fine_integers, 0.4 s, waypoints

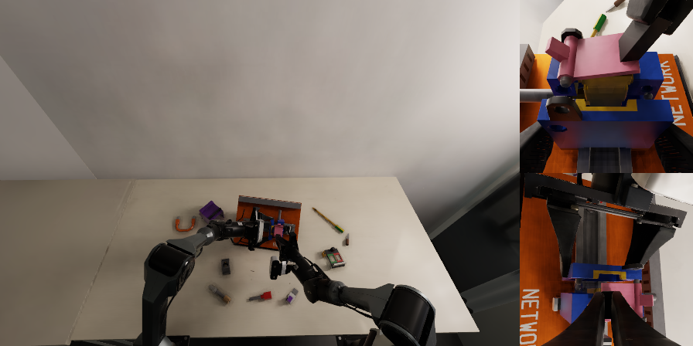R 321 -58 144, 84 41 -37, 42 -7 90, 7. L 391 -23 107, 27 -85 -45, -74 11 -66, 76. Camera -52 34 926, 67 -2 -74, -1 -100 2
32140,-5795,14382,14286,17548,13981,705,39101,-2345,10724,12563,-21636,15028,7578

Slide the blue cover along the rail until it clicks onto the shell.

32168,-5791,14394,14286,17561,13972,0,38780,-3142,11000,12510,-21494,14980,3490
